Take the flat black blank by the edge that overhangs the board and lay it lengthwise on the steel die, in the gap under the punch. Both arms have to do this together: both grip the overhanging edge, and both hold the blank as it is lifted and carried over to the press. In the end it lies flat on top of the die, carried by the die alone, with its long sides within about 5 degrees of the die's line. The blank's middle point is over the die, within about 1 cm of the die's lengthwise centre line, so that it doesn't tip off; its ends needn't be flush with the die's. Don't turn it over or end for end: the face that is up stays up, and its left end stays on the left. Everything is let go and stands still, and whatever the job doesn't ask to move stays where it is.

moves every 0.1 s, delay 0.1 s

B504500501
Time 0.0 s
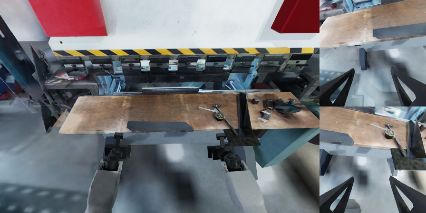C544 R581691360506564576599487502089e576655210 L440689361492563577599514499089e448655211 E500544

L500503497 B509500501
L500503496 B514501501
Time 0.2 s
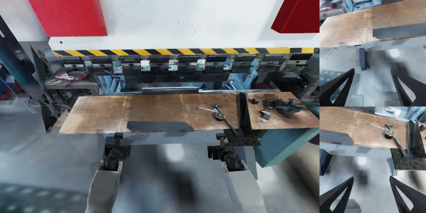C544 R581691360506564576599487502089e576655210 L440689361492563577599514499089e448655211 E500544

L500502497 B517501501
B519501500
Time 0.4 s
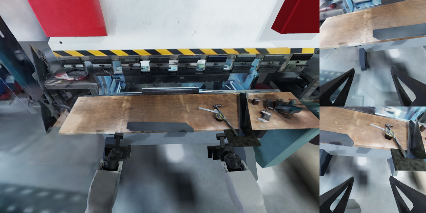C544 R581691361506564576599487502089e576655211 L440689362492563577599514499089e448655211 E500544

B519502500
B515502500
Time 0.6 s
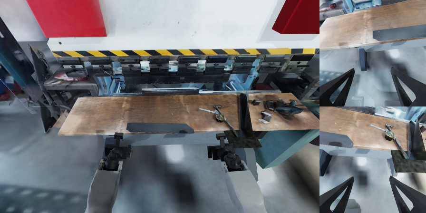C544 R577688359506564576599487502089e572653209 L436687360492563577599514499089e444652209 E500544

B510502501
B505501501
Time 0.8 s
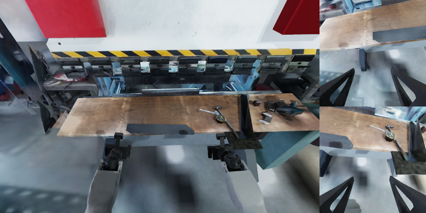C544 R583690361506564576599487503089e578655210 L442689361491563577599514499089e451655210 E500544

hold
hold
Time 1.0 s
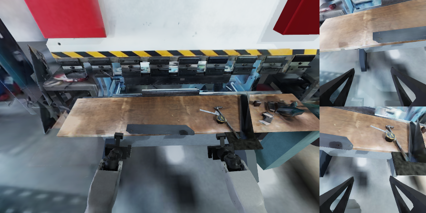C544 R583690360506564576599487503089e578655210 L442689361491563577599514499089e451655210 E500544

hold
R501500495 L500500495 B506501500
R501500490 L501500491 B511502500
R501501486 L501501486 B516502500
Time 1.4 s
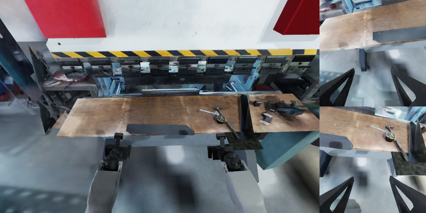C544 R583690360506564576599487503089e578655210 L442689360491564577599514499089e451655210 E500544

R501501485 L501501486 B519502501
R502500486 L501500487 B520503501
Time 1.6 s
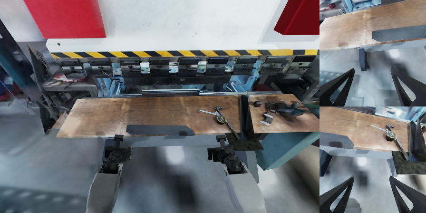C544 R584689358505564576599487504089e581654208 L444689356491564576599514500089e454654206 E500544

R503500486 L502500487 B520503500
R503501485 L502500486 B520503500
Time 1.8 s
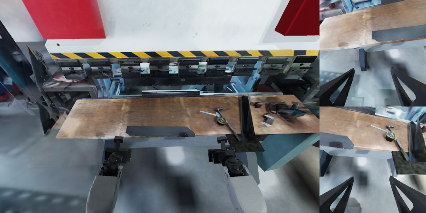C545 R578692356506564576599487502089e573657206 L439692357492564577599515498089e445657207 E500544

R502501485 L501501486 B520503501
R503501485 L501501486 B520503501
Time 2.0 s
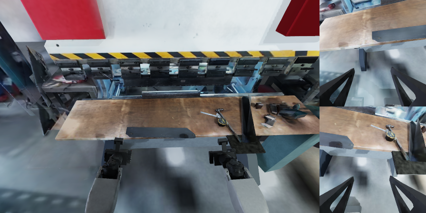C544 R582690353507564576599487502089e576654203 L442689354492564577599515498089e448654204 E500544

R503501486 L501500487 B520502501
R503500486 L501500487 B520502501
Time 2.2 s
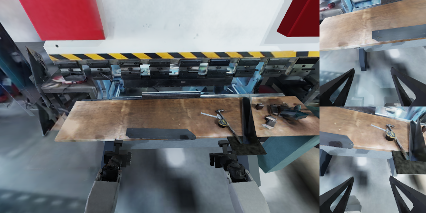C544 R584689352505565576599487504089e581652202 L444688351491564576599515500089e453652201 E500544

R502500486 L502500487 B520502501
R502499486 L501500486 B520503501
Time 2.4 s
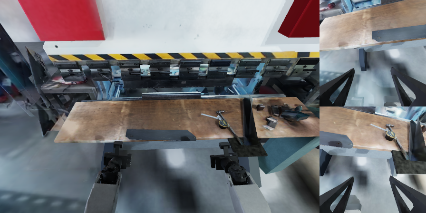C545 R587693346507565576599487502089e581656196 L447692348492564576599515498089e453656197 E500544

R502499487 L502500487 B520503500
R503500487 L501500487 B520503500
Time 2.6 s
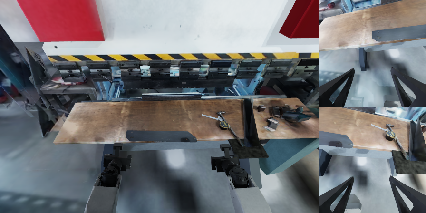C544 R584689347506565576599487503089e579651197 L445688347492564576599514499089e452651197 E500544

R502500487 L501500487 B520503501
R502500486 L501500487 B520503501
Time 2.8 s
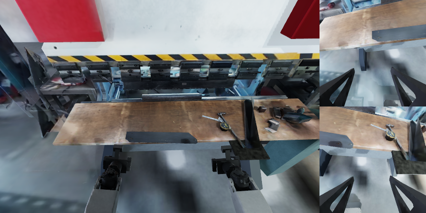C543 R582687346506565576599487503089e577649197 L442686347492564576599514499089e449649197 E500544

R502499486 L501500486 B520503501
R502499486 L501500486 B520503501
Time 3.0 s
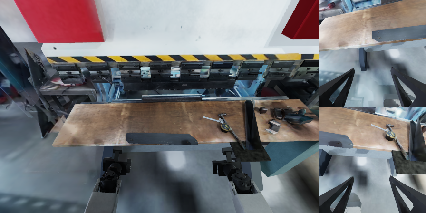C544 R583693334506565576599487503089e578655185 L443692336492564576599514499089e450655185 E500544

R502499486 L502500486 B520502501
R502500487 L501500487 B520502501
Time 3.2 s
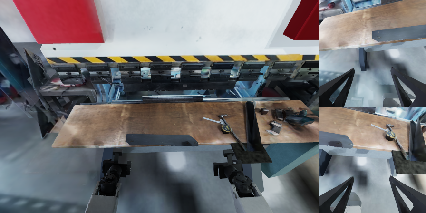C544 R583691337507565576599487503089e578652187 L443690338492564576599514499089e450653188 E500544

R502500486 L501500487 B520502501
R502500486 L501500487 B520503501
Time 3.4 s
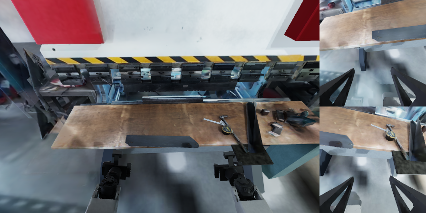C544 R587694333507565576599487502089e581654183 L447693335492564576599514498089e453655184 E500544

R502499486501501500500 L501500487500501500500 B520503501
R502500487 L501500487 B520503501
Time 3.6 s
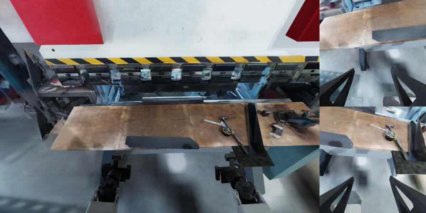C545 R588692325507565576599487502089e581652175 L448691327492564576599514498089e453652177 E500544

R501500487 L501500487 B520503501
R502499487 L501500487 B520503500
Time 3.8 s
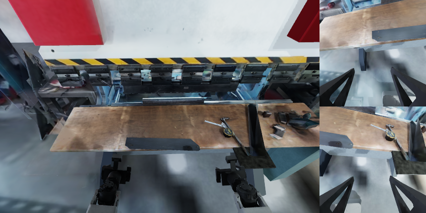C544 R588690329507565576599487503089e582649180 L448690330492564576599514499089e454650180 E500544

R501499486 L501500487 B520503500
R502499486 L501500486 B520502501
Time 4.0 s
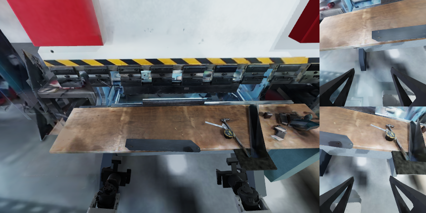C544 R587690327507565576599487502089e581648177 L448689329493564576599514498089e453649179 E500544

R501500486 L501499486 B520502501
R502500486 L501500487 B520502501
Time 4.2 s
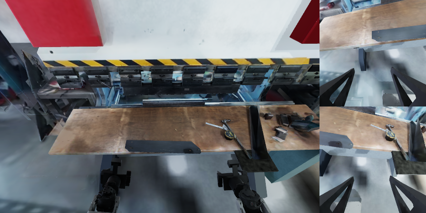C544 R587691324507565576599487502089e579649174 L447691326493564576599514497089e451649176 E500544

R502500486 L501500487 B520503501
R502499486 L501500487 B520503501
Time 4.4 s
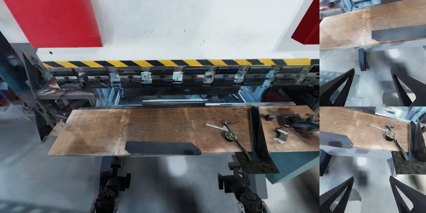C544 R586691323508564576599487501089e577648174 L446691327494564576599514496089e449648176 E500544

R501499486 L500499487 B520503501
R501499486 L500500486 B520503501
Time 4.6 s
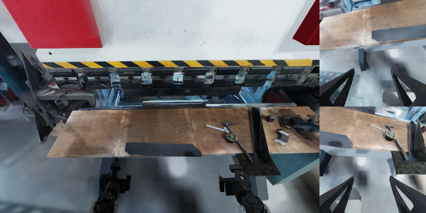C544 R589690318507565576599487502089e582646168 L449690320493564576599514497089e454646170 E500544

R501500487 L500500486 B520503501
R501500487 L501500486 B520503501
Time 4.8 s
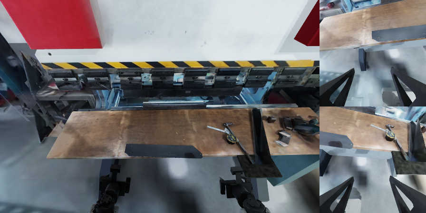C544 R589688314508564576599486502089e581642165 L449688317493564576599514497089e453643167 E500544

R501499486 L501500487 B520502501
R502499486 L501499487 B520502501
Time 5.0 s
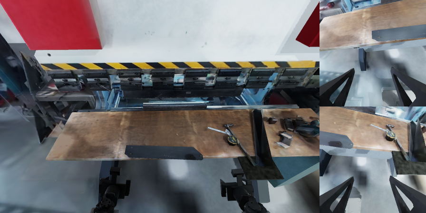C545 R589694313508564576599486502089e581647163 L449694315493564576599514497089e453648166 E500544

R502499486 L501499487 B520502501
R501500486 L501500487 B520503500
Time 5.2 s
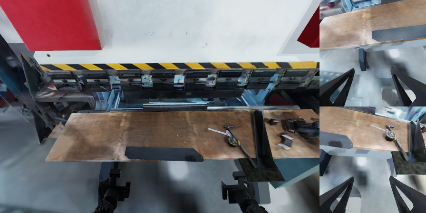C544 R589689312507564576599486502089e580641163 L448688314493564576599514497089e452642165 E500544

R501499486 L500500487 B520503500
R501499487 L501500487 B520503501
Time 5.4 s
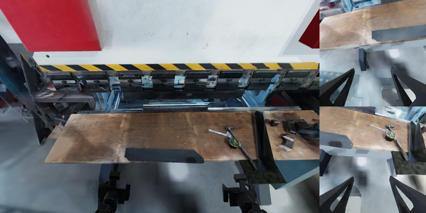C545 R588692308508564576599486501089e579643159 L448692312493564576599514497089e451644162 E500544

R501499486 L501499487 B520503501
R501499486 L501500486 B520503501
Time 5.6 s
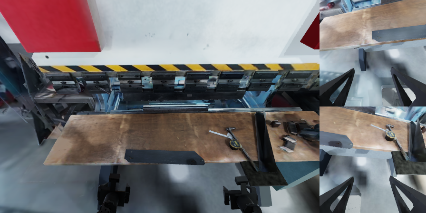C545 R591689306507564576599486503089e584639157 L451689307492564576599514498089e457640158 E500544

R502500486 L501500486 B520502501
R501500486 L501500486 B520502501
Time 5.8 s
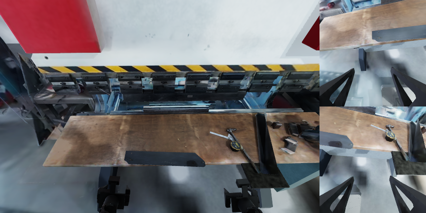C545 R589693301508564576599486501089e578641153 L448693305494564576599514496089e451643156 E500544

R501499487 L501500487 B520502501
R501499487500501501500 L501499487 B521503501
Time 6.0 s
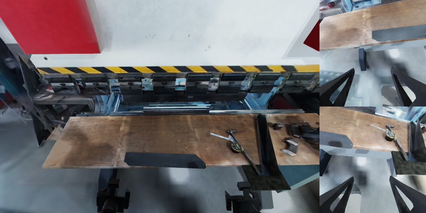C545 R588690303507564576599486502089e580636154 L448689305493564576599514498089e452638156 E500544

R501499486 L501499487 B521503501
R500499486 L501499486 B521503501
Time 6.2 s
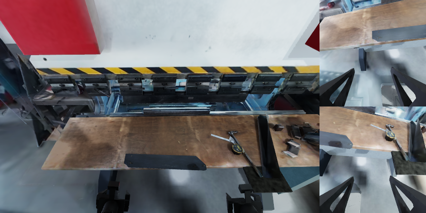C544 R590691300508565576599486501089e580636152 L450691303493564576599514497089e453638154 E500544

R500500486 L501500487 B520503500
R501500486 L501500487 B520503501
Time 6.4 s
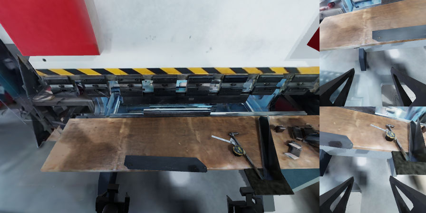C544 R590690296507565576599487502089e580633148 L449689299493564576599514498089e454635150 E500544

R501499486 L501500487 B520503501
R501499486 L501499486500501500500 B520502501
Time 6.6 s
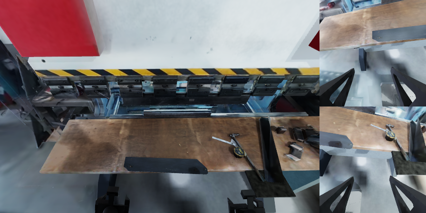C544 R587689293508565576599487501089e577631146 L447689297493564576599514497089e450633148 E500544

R501499486 L501500486 B520502501
R501500486 L501500486 B520502501
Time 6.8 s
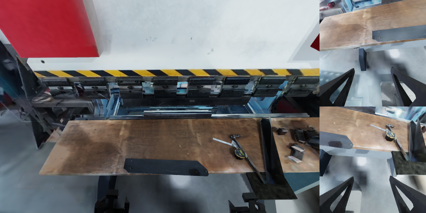C544 R592690291508565576599487501089e581630144 L452689295493564576599514497089e455631147 E500544

R500499486 L501500487 B520503501
R500499486 L501499487 B520503501
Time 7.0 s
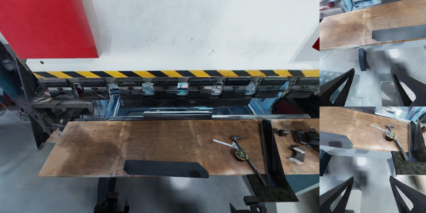C544 R592696288507565576599486502089e581635141 L451696290493564576599514498089e456636142 E500544

R500499487 L501499487 B520503501
R501500487 L501499487 B520503500
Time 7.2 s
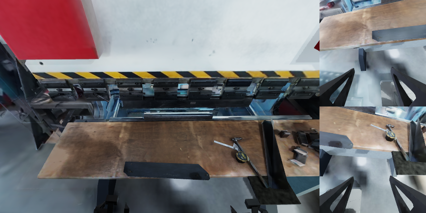C544 R589690285508565576599487501089e577627139 L449690289494564576599514496089e451629142 E500544

R501500486 L501500487 B520503501
R501499486 L501500487 B520503501
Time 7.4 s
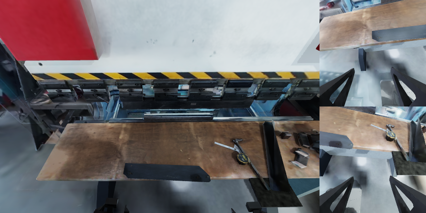C545 R589692285508565576599487501089e576627140 L448691289494564576599514496089e450629143 E500544

R500499486 L501500486 B520502501
R500499486 L501499486 B520502501
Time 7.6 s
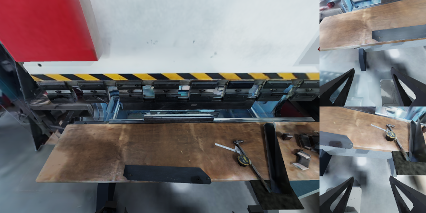C544 R592690281507565576599487502089e581622136 L451689283493564576599514497089e456624137 E500544

R501499486 L501499486 B520502501
R501499486 L501500487 B520503501
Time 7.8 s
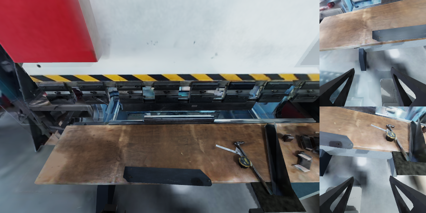C545 R588688276508565576599487501089e575619132 L447688281494564576599514496089e449621135 E500544

R500499491 L501500492 B515503500
R500499496 L500500497 B510502500
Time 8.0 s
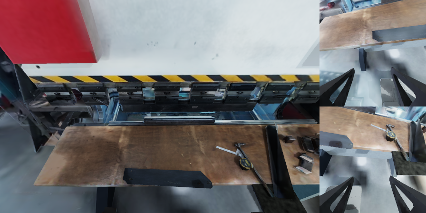C544 R590688276508565576599487501089e576617132 L449688280494564576599514496089e451620135 E500544

B506502500
hold
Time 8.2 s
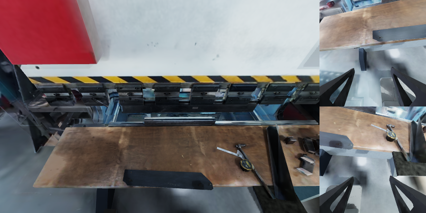C544 R594688280507565576599487503089e583617137 L453688282492565576599514498089e458619137 E500544

hold
hold
